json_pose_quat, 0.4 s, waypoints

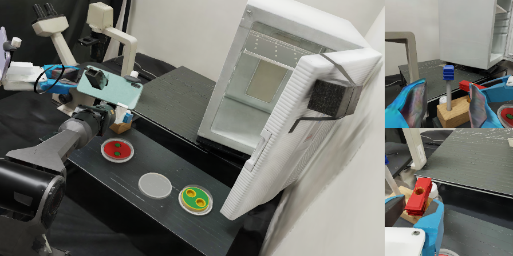R 429 -136 222, 86 22 -46, 24 -97 -2, 44. L 391 -7 295, 79 -61 3, -61 -79 -1, 45. Camera -268 -525 775, 81 18 -56, 39 -87 29
{"right": {"position": [0.429, -0.136, 0.222], "rotation": [0.069, -0.849, -0.098, -0.515], "gripper": 0.044}, "left": {"position": [0.391, -0.007, 0.295], "rotation": [0.230, 0.657, -0.229, 0.681], "gripper": 0.045}}

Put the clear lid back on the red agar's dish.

{"right": {"position": [0.399, -0.148, 0.236], "rotation": [0.067, -0.851, -0.095, -0.512], "gripper": 0.045}, "left": {"position": [0.391, -0.007, 0.296]}}
